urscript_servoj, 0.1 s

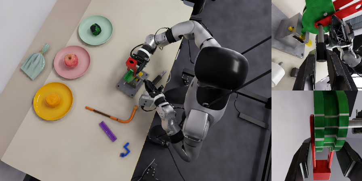R joints -68 -52 88 22 -92 36 -54, 308 -13 141, 14 99 -2, -99 14 0, 35. L joints 7 25 -23 -47 -84 18 29, 227 6 113, 77 -60 -23, -9 -46 88, 15. Camera 153 304 972, 12 -27 -96, -91 -40 0
servoj([-1.1929, -0.9022, 1.5445, 0.3795, -1.6012, 0.6197, -0.9357]) # right
rq_move(144) # right
servoj([0.1188, 0.4403, -0.4059, -0.8137, -1.4723, 0.3075, 0.5071]) # left
rq_move(209) # left

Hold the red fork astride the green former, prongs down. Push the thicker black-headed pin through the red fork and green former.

rq_move(255) # right
servoj([0.1019, 0.4369, -0.4036, -0.7999, -1.4812, 0.3060, 0.5158]) # left
rq_move(255) # left
